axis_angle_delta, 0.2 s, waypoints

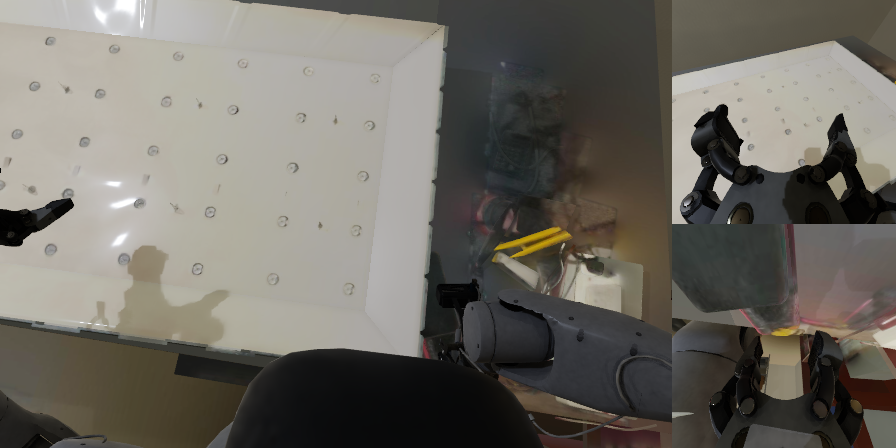R 196 -202 65, -20 -4 -98, 18 -98 0, 67. L 352 454 334, 89 -35 -27, -36 -93 2, 121. Camera 191 23 879, 27 4 -96, 15 -99 0

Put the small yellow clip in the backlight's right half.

right position: -0.2 -0.1 -0.6; rotation: 0.12 0.89 -0.44 0.3; gripper: 6.6
